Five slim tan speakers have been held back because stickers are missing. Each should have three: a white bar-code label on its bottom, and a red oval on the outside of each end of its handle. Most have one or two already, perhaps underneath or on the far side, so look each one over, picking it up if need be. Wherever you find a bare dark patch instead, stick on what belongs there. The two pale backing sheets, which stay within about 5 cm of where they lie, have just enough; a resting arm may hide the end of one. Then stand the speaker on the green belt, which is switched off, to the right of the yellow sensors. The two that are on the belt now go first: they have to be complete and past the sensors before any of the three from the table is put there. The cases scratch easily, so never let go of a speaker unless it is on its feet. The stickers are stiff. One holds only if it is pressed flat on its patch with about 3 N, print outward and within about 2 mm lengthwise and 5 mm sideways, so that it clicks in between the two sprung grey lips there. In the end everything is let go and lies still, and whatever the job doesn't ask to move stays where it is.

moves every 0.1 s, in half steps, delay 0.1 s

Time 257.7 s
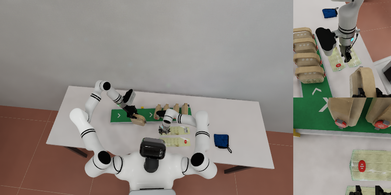C561 R529836359499600500600501508031e575730342 L479773369550584481467499406022e413709340

hold
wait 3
R501504504
R499508508
R497508508
R495508509
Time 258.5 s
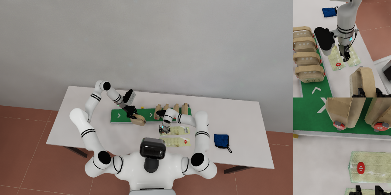C561 R529837360500600500600500508031e575730342 L479774369550585481467499406022e413709340

R495508509
R495506509
R493508509
R494508511
R495508507
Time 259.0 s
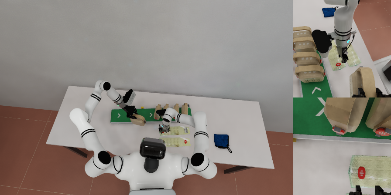C561 R529839363500600500600500508031e573732342 L479774369550585481467499406022e413709340

R495508507
R495510509
R495508509
R495508507
R493510509
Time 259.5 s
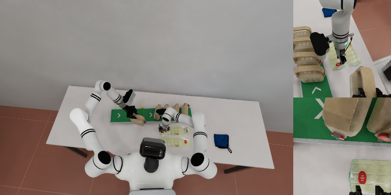C561 R529842365500600500600500508031e571733341 L479774369550585481467499406022e413709340

R495508507
R495508507
R495510507
R495510507
R494512503
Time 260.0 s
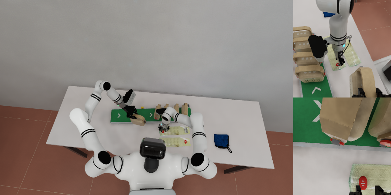C561 R529844367500600500600500508031e569735341 L479774369550585481467499406022e413709340

R494514503
R496512503
R496510501
R496510501
R496510499
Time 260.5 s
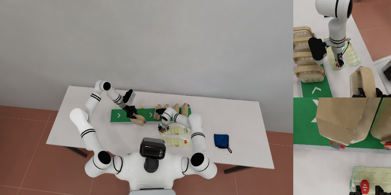C561 R528847368500600500600500508031e567737340 L479774369550585481467499406022e413709340

R498510498
R500510498
R500508500
R500506500
R498506500
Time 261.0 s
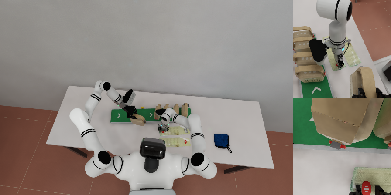C561 R528849367500600500600501508031e566738340 L479774369550585481467499406022e413709340

R500508500
R500508500
R500508498
R498508498
R500500500
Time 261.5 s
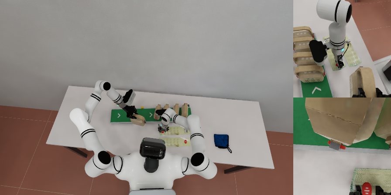C561 R528850368500600500600500508031e566739340 L479774369550585481467499406022e413709340

hold
hold
hold
R500500500500500500490
R500500500500500500490
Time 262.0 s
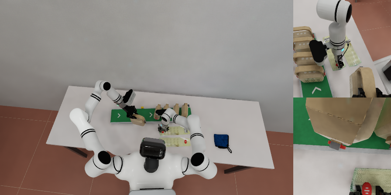C561 R528850368500600500600500508029e566739340 L479774369550585481467499406022e413709340

R498500500500500500493
hold
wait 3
R500502500
R500504500
hold
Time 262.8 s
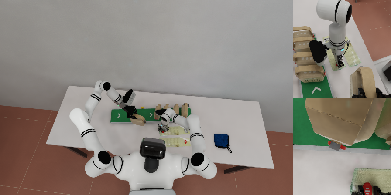C561 R528850368500600500600500508022e565739340 L479774369550585481467499406022e413709340

hold
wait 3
R500502500
R500502500500500500489
R500502500500500500489
R498502498500500500493
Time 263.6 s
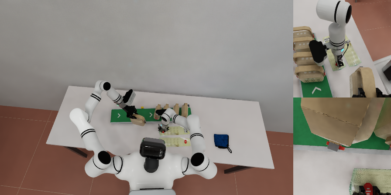C561 R529851368500600500600500508017e566738340 L479774369550585481467499406022e413709340

R498502498500500500494
R498502498500500500494
hold
R498486498
R498470498
R500452502503490510490
R499442504509484519490
R503444506511480523504
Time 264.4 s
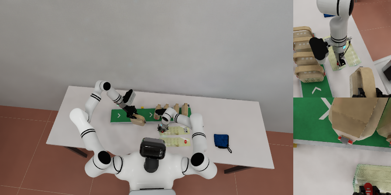C561 R526844366495600501599505513017e571735340 L479774369550585481467499406022e413709340

R505450507514478524500
R505454505514480526500
R505454503516480524490
R505454503516480524490
R503454504518480524504e568498456
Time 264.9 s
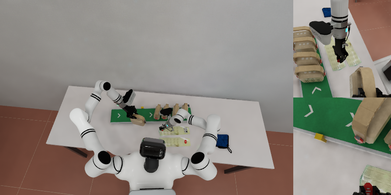C561 R525832366471595509590524536017e591730335 L479774369550585481467499406022e413709340

R504456501518482524500e563500450
R502458498518482524500
R502458500517484522490
R502456500519484521490
R500458498522484523504
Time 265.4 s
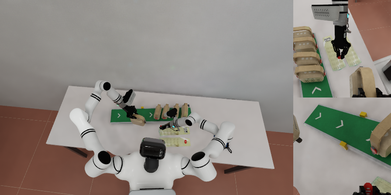C561 R523820367449584517574533558017e605730323 L479774369550585481467499406022e413709340

R497458496522486523500
R495462493519486521500
R491462493521486521490
R488464490521488521490
R486466486521488521504
